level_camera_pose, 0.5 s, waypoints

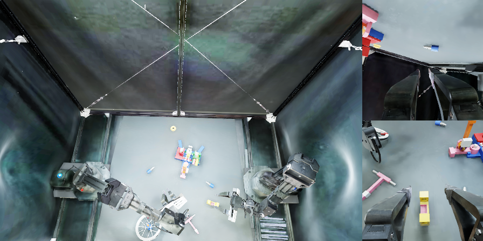R 204 1161 102, -88 40 24, 27 2 96, 45. L -46 1167 149, -29 61 74, -81 25 -53, 13. Camera 1269, 2 90 43, 100 -3 0
R551790276412540524527502596045 L488792287471561574419525447013

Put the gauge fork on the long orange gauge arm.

R563799270408528527528500596046
